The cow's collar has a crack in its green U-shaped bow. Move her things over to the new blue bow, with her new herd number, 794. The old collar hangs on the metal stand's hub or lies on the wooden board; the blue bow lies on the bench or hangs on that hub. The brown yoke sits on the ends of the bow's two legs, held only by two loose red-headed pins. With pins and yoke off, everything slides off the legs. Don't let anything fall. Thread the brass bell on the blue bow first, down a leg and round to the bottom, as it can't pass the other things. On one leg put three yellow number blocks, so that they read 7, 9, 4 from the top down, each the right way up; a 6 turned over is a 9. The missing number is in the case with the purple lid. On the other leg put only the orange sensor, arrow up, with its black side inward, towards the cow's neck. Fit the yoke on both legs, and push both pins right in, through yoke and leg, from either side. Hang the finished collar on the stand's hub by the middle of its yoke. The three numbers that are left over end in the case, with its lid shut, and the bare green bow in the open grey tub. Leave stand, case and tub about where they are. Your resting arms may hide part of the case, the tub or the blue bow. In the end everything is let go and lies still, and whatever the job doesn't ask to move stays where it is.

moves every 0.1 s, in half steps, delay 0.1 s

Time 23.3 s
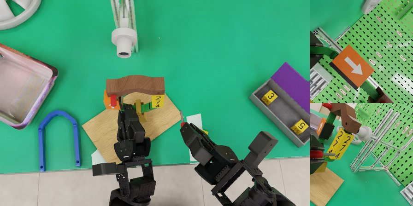C571 R523694301448533579567573513014e607682190 L481714323480486597571430504012e449696213

R548542505503494476490
R552548507504492472490
R548540509503494474490
R546540509503492476490
R549546511503490474490
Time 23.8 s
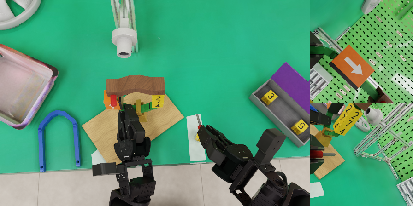C571 R535704303451542577580557520014e617674192 L481714323480486597571430504012e449696213

R547542513501494476490
R545538515503494476490
R549540519506492472490
R543538514503494476490
R543538514503492476490
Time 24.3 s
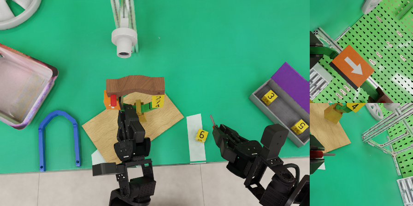C571 R546715306456550575589538527014e622669196 L481714323480486597571430504012e449696213

R547544517504490472490
R545540517501494476490
R541538516503494478490
R547544519503490474490
R543540514501492476490
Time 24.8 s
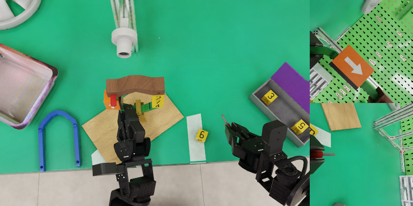C571 R557725310462557573592517534014e624666200 L481714323480486597571430504012e449696213

R537538514503494480490
R529540512503494484490
R526542509501496486490
R516528509503498490490
R506524504
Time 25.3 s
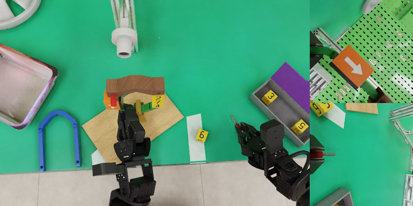C571 R566735313468561573592501539014e624666203 L481714323480486597571430504012e449696213

R500524502
R498522500
R496518500
R496516500
R498514500
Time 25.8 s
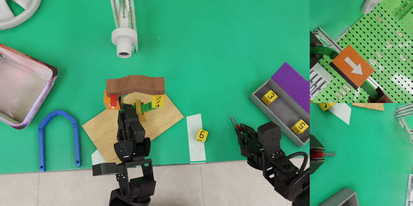C571 R567740313469561573592500539014e622669203 L481714323480486597571430504012e449696213

R498514502
R498514502
R496508502
R496504500
R498504498
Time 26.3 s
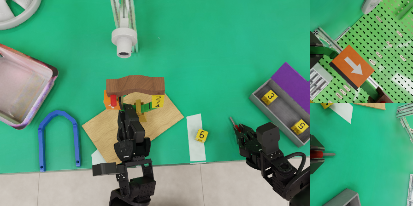C571 R567743314469560573592500539014e621670203 L481714323480486597571430504012e449696213

R498504496
R498504496
R498504496
R498504498
R498504498
R498504496
R500504496
R500502498
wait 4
R500502498498500500514
R500502498498500500514
R500500500500500500512
R504496506
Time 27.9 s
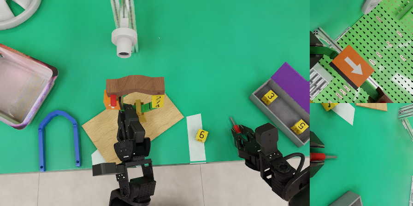C571 R566744313468561572592501540024e621670203 L481714323480486597571430504012e449696213

R504496506
R502496504
R502496504
R502496504
R496452502
R492408502500500504500
R464390502501502516500
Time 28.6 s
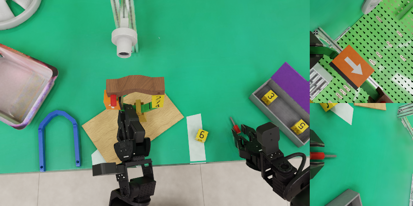C571 R566739313469562572592501539027e622669203 L481714323480486597571430504012e449696213

R444404497501508526500
R426416490498510534500
R422420490496510536500
R418424491496510536500
R416424493498510536500
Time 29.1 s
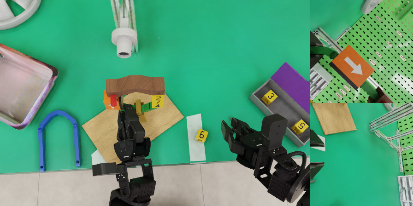C571 R552717311461555574592525530027e623668202 L481714323480486597571430504012e449696213

R410426493498510536500
R408428493498510538500
R402430490498510538500e436562492
R400434490496510538500e426564494
R408442491498508534500
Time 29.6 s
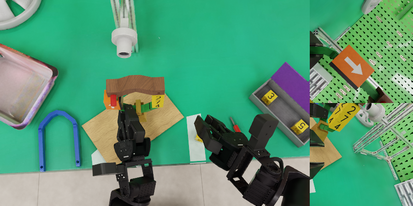C571 R531702309453545576583553520027e612679200 L481714323480486597571430504012e449696213

R422450494498508530500
R428456492499506526500
R428456492499506526500
R430456492499506526500
R428456492499506526500
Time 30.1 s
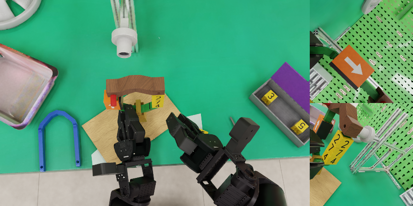C571 R513692307449535579569571513027e596690199 L481714323480486597571430504012e449696213

R430456492497508526500
R428456492497508526500
R430456492499506526500
R430460494499506526500
R430462496497506526500
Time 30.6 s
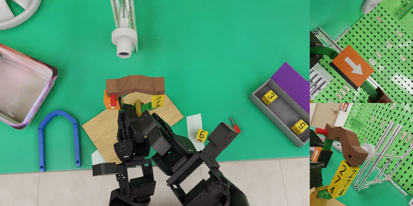C571 R496683306448527581554584507027e579696198 L481715323480486597571430504012e449696213

R432464496497506524500e457508522
R458474498499504516500e492502532
R467488510
R475498525500500502500
R476496527
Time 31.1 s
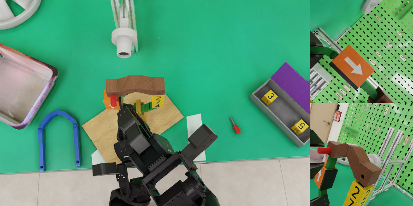C571 R485678307448522583543590503027e571697202 L481715323480486597571430504012e449696213

R481494521500500504500e507496546
R483494517e519494549
R485496513
R487496511502500502500
R491498512
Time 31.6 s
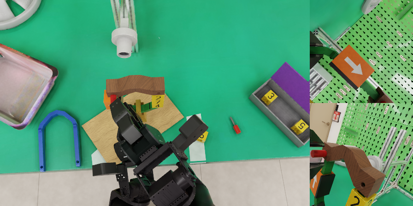C571 R481678311448521583542591503027e570697210 L481715323480486597571430504012e449696213

R491496512e514494535
R491496512e520492543
R494496508
R496496504502498500472
R500498500500500500472
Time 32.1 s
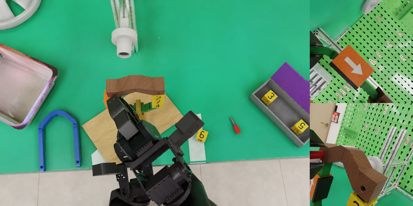C571 R479678314448520583541591503023e572696216 L481715323480486597571430504012e449696213

R502498500500500500482
R500498500500500500486
R500498500500500500486
R500498500500500500486
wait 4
R501498476
R505498452
R511506439500500498490
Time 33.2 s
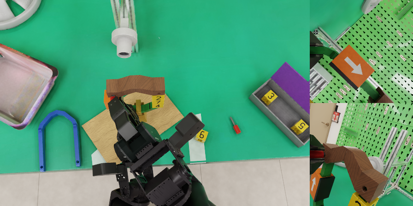C571 R479678311448521583541591503014e573696215 L482714323481486597571430504012e449696213

R517510439500498496490
R536528460501496488490e567488486
R555542481503492478490e584478501
R564546494503492474490
R544526498503496484490
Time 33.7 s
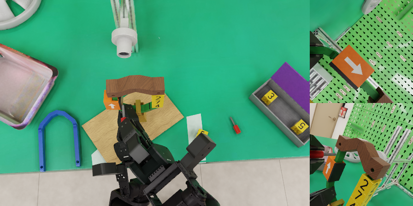C571 R487684301447525581550586506014e586693209 L481715323480486597571430504012e449696213

R544528498503496484490
R552536497503494478490
R568544500503494474490
R544528500503494484490
R544530508503496482490
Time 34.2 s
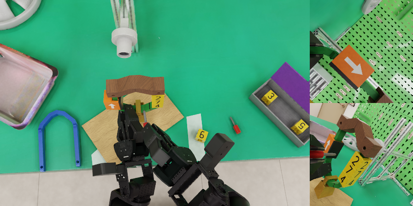C571 R499691300448531579563577511014e601687209 L481715323480486597571430504012e449696213

R551536513503494478490
R565542518503492474490
R545528515503496482490
R543526518503496484490
R549534523503494480490
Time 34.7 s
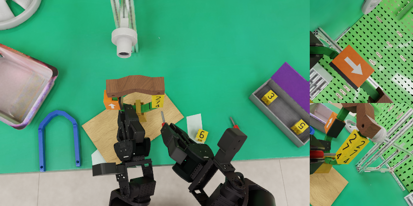C571 R510699303449538577574565516014e611679211 L481715323480486597571430504012e449696213

R564540534503494474490
R545526525503496484490
R545524527503496484490
R548534531503494480490
R562538540505494476490
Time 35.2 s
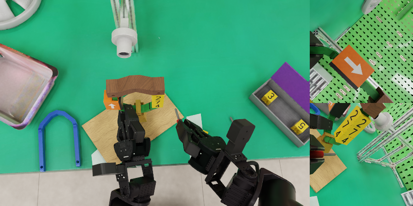C571 R521707308451545575582552522014e618673214 L481715323480486597571430504012e449696213

R542524528503498484490
R542524530503498484490
R546530535503494480490
R560536541503494476490
R540522530503496484490
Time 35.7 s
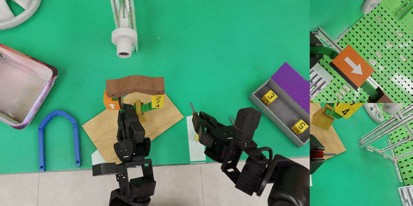C571 R533715316456550574589537527014e621668217 L481715323480486597571430504012e449696213

R540524530503496484490
R546532533503494482490
R558538541503494478490
R540526528503496484490
R540524528503496484490
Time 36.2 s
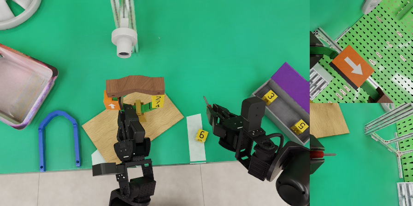C571 R544722324460555573592523533014e622665221 L481715323480486597571430504012e449696213

R546532533503494480490
R558536541503494478490e491504514
R536524530503496486490
R531528526503498488490
R529536524501496488490
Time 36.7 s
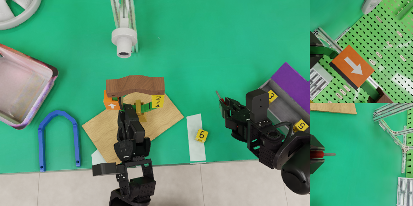C571 R554729331465559573592508538014e621665224 L481715323480486597571430504012e449696213

R531540522501498488490
R523528519501498490490
R509528511
R504524506
R498526500
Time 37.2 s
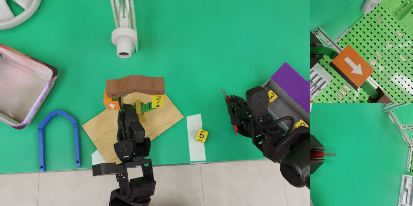C571 R560737335468561573592500540014e618667226 L481715323480486597571430504012e449696213

R498522500
R498520498
R498518498
R498520498
R498520498
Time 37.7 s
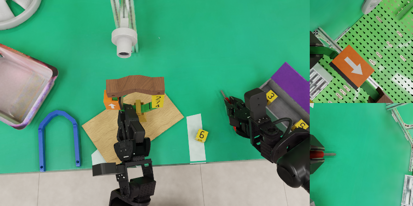C571 R560741336469561573592500540014e617669226 L481715323480486597571430504012e449696213

R498514498
R498508498
R496504498
R496504498
R498504498
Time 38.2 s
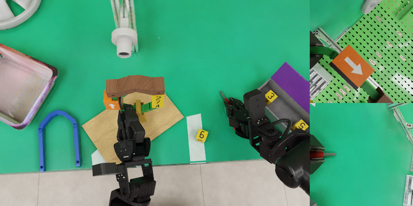C571 R560743336468561573592500540014e616670226 L481715323480486597571430504012e448696213

hold
hold
R500502500500500500514 L506500498500514500490
R500502500500500500514 L512500499500530500490
R498472498500500500512 L510500495500532500490
R494438498 L508500492500526500490
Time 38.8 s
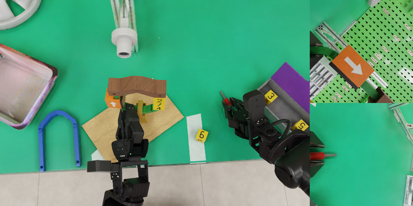C571 R560743335468561572592501540025e616669226 L483714324493486599571430495012e442695213

R498418504 L510500493500524498490
R490420501502496498505 L510500495498524498490
R478424495502494498500 L508500494500524500490
R472424494502492498500 L508496496500524500490
R470426492500492498509 L508498498500524500490
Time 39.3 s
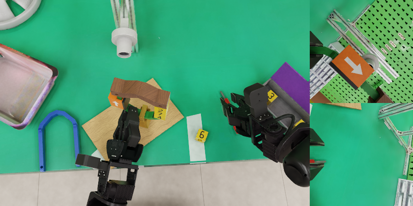C571 R556727333467562571591500542031e621663227 L486715322515486598568429479012e429693212

R468424492500494498509 L508496498500524498490
R466424492502494498506 L506498496500524498490
R466424492502492500511 L506498496500524500490
R466426492502492500509 L506498498500524500490
R468426494502492498506 L506496500500524500490
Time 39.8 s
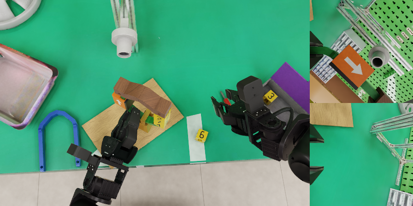C571 R547711329463564567588500548044e623659229 L488715321537486592561429465012e419689213

R466426492502492498507 L506496498500524500490
R466422494502494498506 L506496498500524500490
R462424492502492500500e487498525 L506496500498522500490
R460424492502492500500e484500527 L502496502500512500490
R461424490502492500500 L500496502
